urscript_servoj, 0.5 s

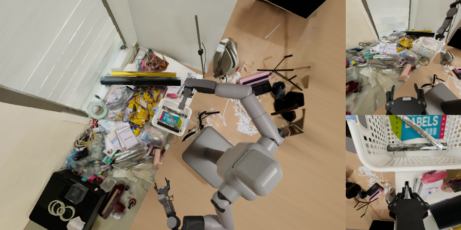R joints 90 18 -120 -49 25 8 68, 545 -163 76, -1 0 -100, 95 30 -1, 14. L joints 45 17 -58 -119 -13 25 -70, 259 426 154, 74 -32 -59, -40 -92 -1, 70. Camera 395 158 1406, 10 -10 -99, -74 -68 0
servoj([1.5690, 0.3203, -2.0899, -0.8561, 0.4388, 0.1425, 1.1886]) # right
rq_move(203) # right
servoj([0.7789, 0.3040, -1.0203, -2.0812, -0.2187, 0.4429, -1.2223]) # left
rq_move(0) # left

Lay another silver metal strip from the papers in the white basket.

servoj([1.7525, 0.3393, -2.0651, -1.0931, 0.4054, 0.1173, 1.2522]) # right
rq_move(255) # right
